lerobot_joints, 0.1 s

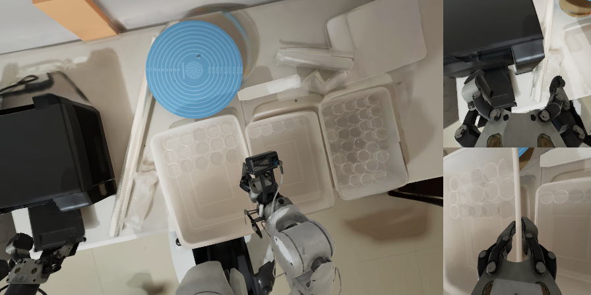R joints -93 -80 93 -132 -68 12 78, 394 -217 157, 65 21 -73, 0 -96 -27, 7. L joints 110 -80 -121 -133 52 -29 -61, 353 342 195, 77 -22 -60, -27 -96 0, 120. Camera 481 -164 710, -4 0 -100, -25 -97 0
{"right_j1.pos": -93.4, "right_j2.pos": -79.5, "right_j3.pos": 93.0, "right_j4.pos": -131.7, "right_j5.pos": -67.5, "right_j6.pos": 12.4, "right_j7.pos": 77.8, "right_grip.pos": 6, "left_j1.pos": 109.7, "left_j2.pos": -79.6, "left_j3.pos": -120.9, "left_j4.pos": -132.8, "left_j5.pos": 52.0, "left_j6.pos": -29.0, "left_j7.pos": -61.4, "left_grip.pos": 100}

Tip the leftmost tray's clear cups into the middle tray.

{"right_j1.pos": -92.7, "right_j2.pos": -73.5, "right_j3.pos": 98.5, "right_j4.pos": -130.7, "right_j5.pos": -60.3, "right_j6.pos": 11.6, "right_j7.pos": 76.5, "right_grip.pos": 0, "left_j1.pos": 109.7, "left_j2.pos": -79.6, "left_j3.pos": -120.9, "left_j4.pos": -132.8, "left_j5.pos": 52.0, "left_j6.pos": -29.0, "left_j7.pos": -61.4, "left_grip.pos": 100}
